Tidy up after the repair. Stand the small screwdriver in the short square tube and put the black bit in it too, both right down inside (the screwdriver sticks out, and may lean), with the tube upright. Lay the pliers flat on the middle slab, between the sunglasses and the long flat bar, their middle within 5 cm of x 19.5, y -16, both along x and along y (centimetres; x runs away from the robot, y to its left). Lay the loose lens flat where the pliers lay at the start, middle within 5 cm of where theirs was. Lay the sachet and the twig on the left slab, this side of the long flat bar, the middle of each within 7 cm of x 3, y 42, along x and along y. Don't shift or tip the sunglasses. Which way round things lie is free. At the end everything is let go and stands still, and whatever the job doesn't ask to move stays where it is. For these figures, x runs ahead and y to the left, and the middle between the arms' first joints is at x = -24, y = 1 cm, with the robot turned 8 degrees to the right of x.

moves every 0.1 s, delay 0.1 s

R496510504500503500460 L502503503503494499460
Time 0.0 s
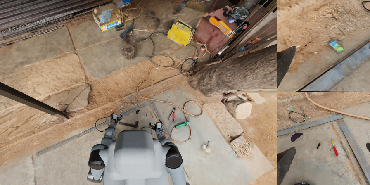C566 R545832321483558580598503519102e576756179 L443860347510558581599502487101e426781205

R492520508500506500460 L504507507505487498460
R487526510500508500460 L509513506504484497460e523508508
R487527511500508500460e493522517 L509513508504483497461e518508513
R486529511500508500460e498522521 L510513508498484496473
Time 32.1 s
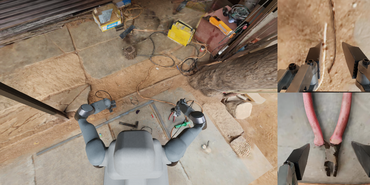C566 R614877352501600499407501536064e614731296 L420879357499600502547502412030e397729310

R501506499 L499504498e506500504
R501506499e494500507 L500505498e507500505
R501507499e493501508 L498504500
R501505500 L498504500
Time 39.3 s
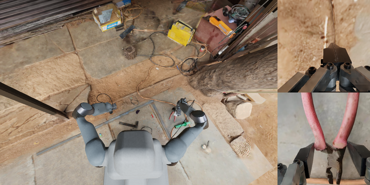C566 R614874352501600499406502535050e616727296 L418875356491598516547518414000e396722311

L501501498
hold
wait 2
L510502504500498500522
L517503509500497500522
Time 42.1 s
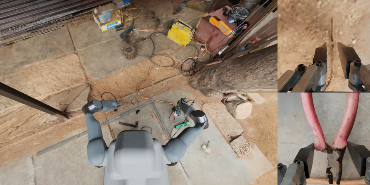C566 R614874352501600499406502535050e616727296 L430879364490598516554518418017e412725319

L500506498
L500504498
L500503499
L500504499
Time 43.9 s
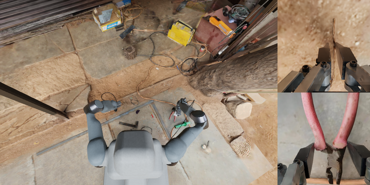C566 R614874352501600499406502535050e616727296 L430882363490598515554518418008e414726319

L499500501500500500495
L500500499500500500495
L499500501500500500495
L499500500500500500505
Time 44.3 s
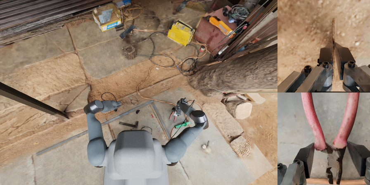C566 R614874352501600499406502535050e616727296 L430882363490598515554518418007e414727319

L499502501
L499503501
L499502501
L500500500
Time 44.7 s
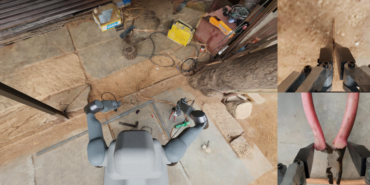C566 R614874352501600499406502535050e616727296 L430882363490598515554517418007e414727319

hold
L500499500
hold
hold
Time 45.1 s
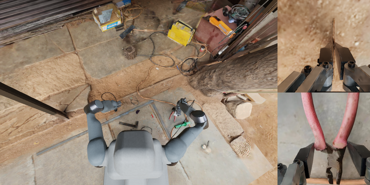C566 R614874352501600499406502535050e616727296 L430882363490598515554518418007e414726319

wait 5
L500496500
L500492500
L500483500
L500476499
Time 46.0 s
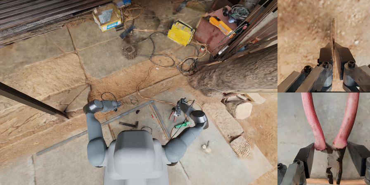C566 R614874352501600499406502535050e616727296 L430878363490598515554518418007e413724319

L500484500
L501495499
L500501497
L500501498
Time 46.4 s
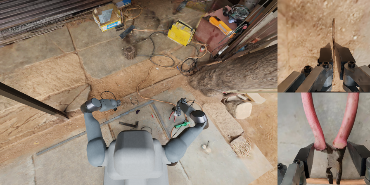C566 R614874352501600499406502535050e616727296 L430874364491598515554518418007e411719320

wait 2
R485500501500501500490 L494500489498500500500
R470499502500502501490 L488500479498501499500
R465499503 L487500478498502499500
R465499504500502501490 L488500478498502499500
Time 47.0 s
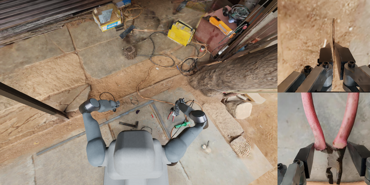C566 R606873352501600499407501537050e615727297 L426874357491599513553516417007e408718318

R465499503 L490499478498502499500
R459498504500502501490 L487500475498502499500
R472498504 L493500484
R474499503500501500490 L492500483498501499500
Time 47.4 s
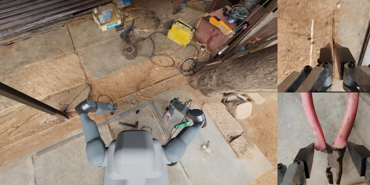C566 R594873352500600498409501540050e613727299 L423874350493599511552513415007e403716317

R470499503500502499490 L490499481498502499500
R457498503501502501490 L485500474498502499500
R472498503 L492500482
R476499501500501501490 L492499482498502500500
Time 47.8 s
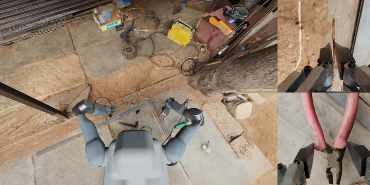C566 R581873353500600499410501543050e610729302 L418874341494599509550511414007e399714314

R471499502500502500490 L490499480498502499500
R458499503500502501490 L485500474498502499500
R472500501 L490500483
R476500501500501500490 L493499484498501499500
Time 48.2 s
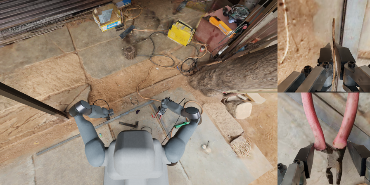C566 R570872354500600499411500546050e606730305 L413874333495600507548508413007e395713312

R472500501499502499490 L491499482499502498500
R457499502499502501490 L485500474498502499500
R472499502e492509503 L491500481
R476499501500501500490e494509501 L493499484499501499500e489499492
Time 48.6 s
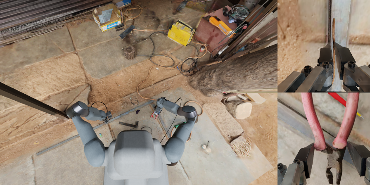C566 R558872355500600499412501548050e601733308 L409874325497600505546506412007e391711309

R471500500500502500490 L490499481499502499500e486499489
R458499502500502501490 L486500474498501499500
R473499501 L493500484
R476500501500502501490 L492500484498501499500
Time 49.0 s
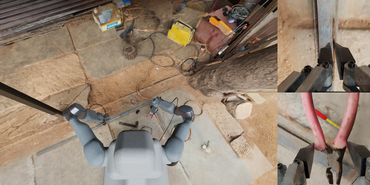C566 R548872355501600499414501550050e597736310 L406874318498600503545504411007e387711306

R472500502500503500490 L490500480498502499500
R459499502500502501490 L485501472
R474499502 L491501482
R479500501500502500490 L492502482499501499500
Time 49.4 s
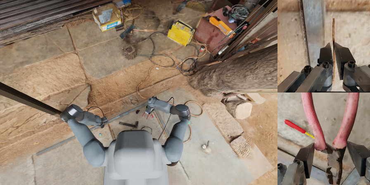C566 R535871356499600499415500553050e590738313 L401874310499600501544502410007e383710303

R474500502500503499490 L489504478
R459499502500502501490 L482505468e484504484
R474499502e486510502 L490503478e488503488
R493515501e489515497 L498509492
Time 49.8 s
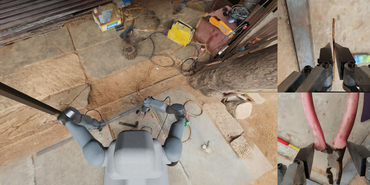C566 R524871356499600499417500555050e583742315 L396876300500600501543501410007e381712300

R502530501 L502516501
R501534498 L500518501
R502519499500500499514 L500510501500501500514
R503506500500501499513 L500503502500501500513
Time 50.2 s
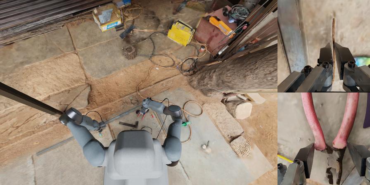C566 R524880356499600499417500556050e579747314 L396881300500600501543501410008e381716300

R501501502500500499511 L501501501500500500510
R500500501
hold
hold
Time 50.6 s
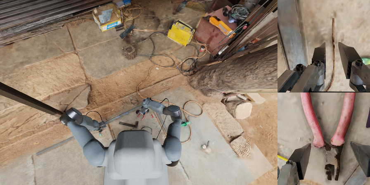C566 R524881356500600499417501556061e579747314 L396881301500600501543501410019e381715300

hold
R500478499 L500482501
R500456499 L500465501
R497466502 L501474501
R494488501 L503491499e493493493
R498500497 L501499497e495500494
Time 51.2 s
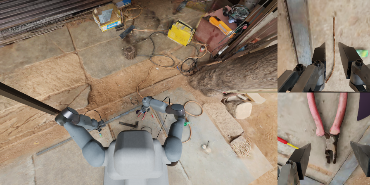C566 R525870357501600499417501556061e584741315 L396872301499600501542501409019e378709298

R500501498
R499501498
R499501498
R500501498
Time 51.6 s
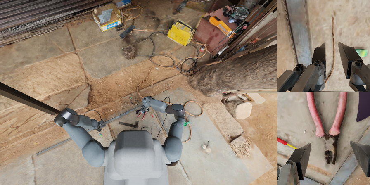C566 R525870357501600499417501556061e584741315 L396872301500600501543501410019e377709297

R500501498
R499501498
R499501498
R500501498
R500501498
R499501498
R499501498
R500501498
R500501498
R499501498
R499501498
R500501498
R500501498
R499501498
R499501498
R500501498
R500501498
R499501498
R485503497500501501483 L500488500500500500540
R471506497500501501483 L499475501500500500540
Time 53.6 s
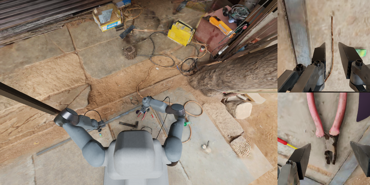C566 R524870357501600499417501556059e583742315 L396872301500600501542501409025e377707296

R461507496499500500488 L500469502500500500529
R466506497 L501470502500500500510
R473506499500501500500 L501475501
R487504499 L500485501e492488488
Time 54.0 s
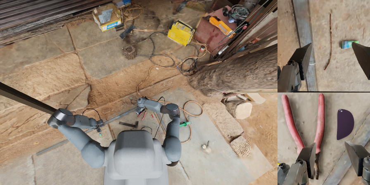C566 R509872356500600499417501556045e573745317 L396859301500600500542500409059e374698292

R490505499 L500488500e493491488
R489507499 L501487501
R486507498e489512496 L501487502
R490506499e492511495 L500489501
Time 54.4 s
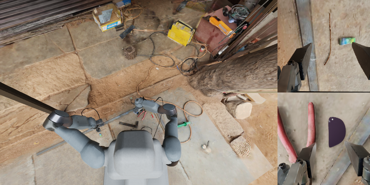C566 R504874355501600499417501556045e568748317 L396855301500600500542500409059e372694288

R492505499 L499491500
R493505499 L499492501
R494504499 L499493500
R494504499500501500500 L500493500
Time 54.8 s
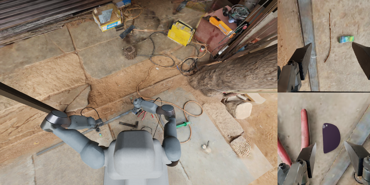C566 R502876355500600499418501557045e566750316 L396851301500600500542500409059e371691286

R493504500 L500493500e494497490
R496503500 L499496501e495499491
R498502500 L501499502
L500499502
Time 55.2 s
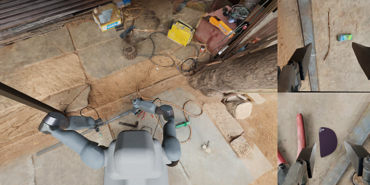C566 R500877355501600499418501557045e564751316 L396850301500600500542500409059e369690284

hold
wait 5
R501503500
R502506501500501500500
R503506501500502500500
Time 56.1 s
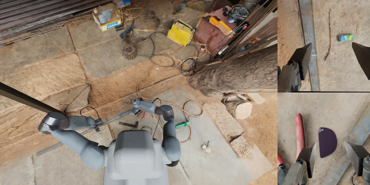C566 R500878355500600499418501558045e563751315 L396850301500600500542500409059e369690284

R502506501
R502507501500502500500
R501506500
R501506500
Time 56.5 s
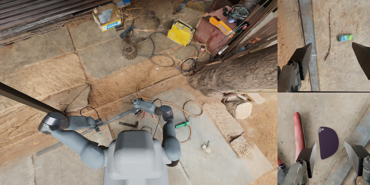C566 R501880355500600499420501560045e562753315 L396850301500600500542500409059e369690284

R501506500
R501507500
R501506500e498508494
R501506499e498508494
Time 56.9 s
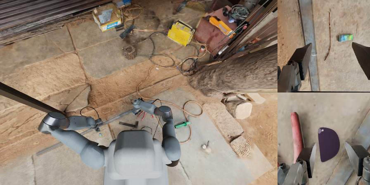C566 R501883356500600499420501560045e561754314 L396850301500600500542500409059e369690284

R500505498
R501504500
R500504501
R500500500
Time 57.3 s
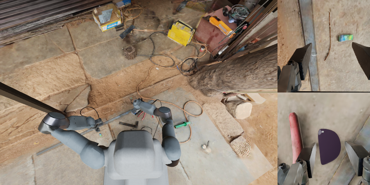C566 R501884356500600499420501560044e560756313 L396850301500600500542500409059e369690284

R500500500
R500499499
hold
R501499499500500500460
R501500500500500500460
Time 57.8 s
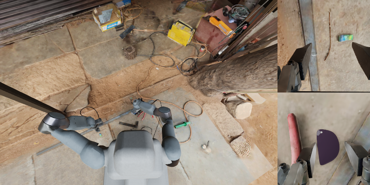C566 R500884356500600499420501560033e560756313 L396850301500600500542500409059e369690284

R501500500500500500467
R501500500500500500468
R501500500500500500468
R501500500500500500468
R501496500
R500492500
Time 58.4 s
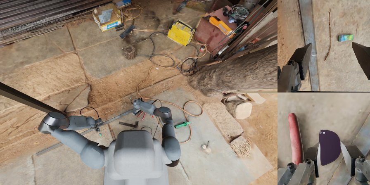C566 R501884355500600499420501560032e561755313 L396850301500600500542500409059e369690284

R499482501
R499474501
R498482501
R497493500
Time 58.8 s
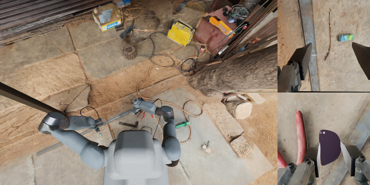C566 R501877356500600499420500560032e565753314 L396850301500600500542500409059e369690284

R498499498
hold
hold
R515498498499504500490
R530497497500508500490
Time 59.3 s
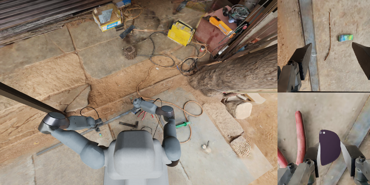C566 R502876355499600498421500562032e568752314 L396850301500600500542500409059e369690284

R533497499500508499490
R528497496500508500490
R528497495500509501490
R537499496500510500490
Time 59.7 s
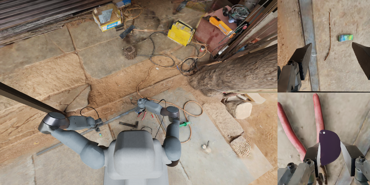C566 R516875355500600499430501572032e577751311 L396850301500600500542500409059e369690284

R520499498500506500490
R518499497500506501490
R525499496500509501490
R540500497499512500490
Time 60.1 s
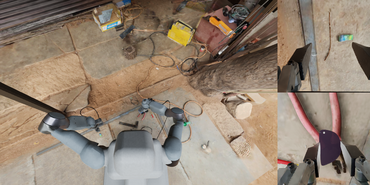C566 R527875354500600499439501579032e586750308 L396850301500600500542500409059e369690284

R521500498499507500490e515502488
R520500499500507500490e514503488
R526500497500510501490
R539500497500512500490
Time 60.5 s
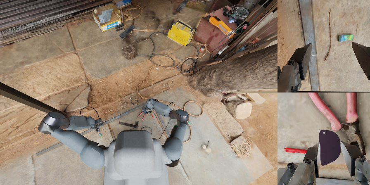C566 R538875353500600498450501587032e593750303 L396850301500600500542500409059e369690284

R522500498500507500490
R519500497500507500490
R526500497500510501490
R539501497500512500490
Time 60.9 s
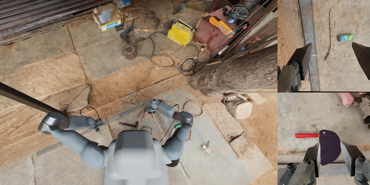C566 R547875352499600498460501591032e599749299 L396850301500600500542500409059e369690284

R523500499500507499490
R520500498500506500490
R527500498500509501490
R541500497500512499490
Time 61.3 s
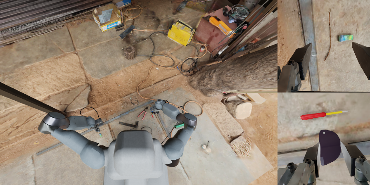C566 R560875351499600498473502596032e606748294 L396850301500600500542500409059e369690284

R524500499500508499490
R521501499500507500490e508501488
R528501498501510501490e511501485
R542501496500513499490
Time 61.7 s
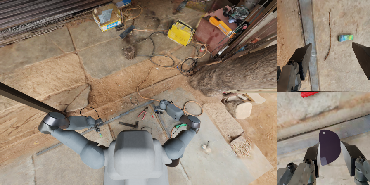C566 R569875351499600498484501599032e610747290 L396850301500600500542500409059e369690284

R526501498500508499490
R522500500500506500490
R529500498500509500490
R542501498500512499490
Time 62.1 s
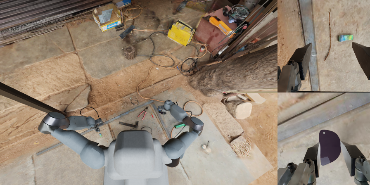C566 R582875350499600498498502600032e614745286 L396850301500600500542500409059e369690284

R525501498500507500490
R524502498500504500490
R529502498500505500490
R542502497500507499490
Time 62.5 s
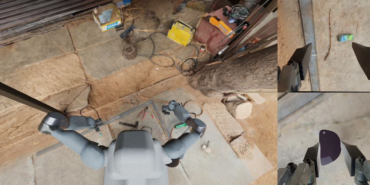C566 R591875349498600498506502600032e616744283 L396850301500600500542500409059e369690284

R526501499500504499490
R525503499
R529504498501501500490
R540504497e503502492
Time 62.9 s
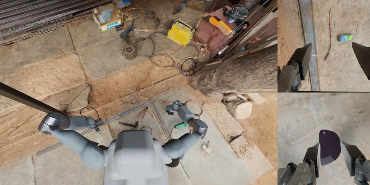C566 R604876349498600499510501599032e618743281 L396850301500600500542500409059e369690284

R527502497
R510512499
R501521500
R501517498
